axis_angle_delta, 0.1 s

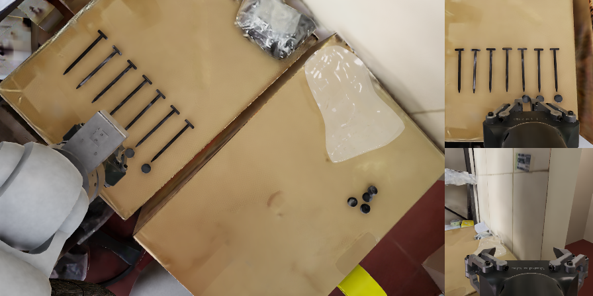R 420 -334 205, 93 27 -25, 27 -96 0, 102. L 568 227 17, 15 -16 -98, -71 -71 1, 14. Camera 596 150 729, -5 -12 -99, 1 -99 12

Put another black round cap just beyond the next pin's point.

left position: 0.1 0.2 -0.5; rotation: 0.96 0.14 0.25 0.2; gripper: 0.0
